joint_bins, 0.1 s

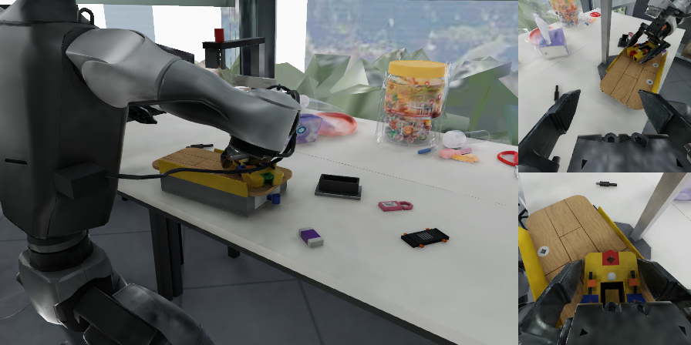R joints -41 -70 43 -16 52 28 31, 279 -93 65, 30 69 -66, 91 -41 -1, 77. L joints -2 106 -28 -38 -73 -11 -8, 238 115 130, 55 -69 -48, -78 -63 0, 83. Camera -289 -607 359, 71 59 -38, 64 -77 0

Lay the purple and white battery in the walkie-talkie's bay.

127 128 128 128 128 128 128 231 128 128 128 128 128 128 128 251
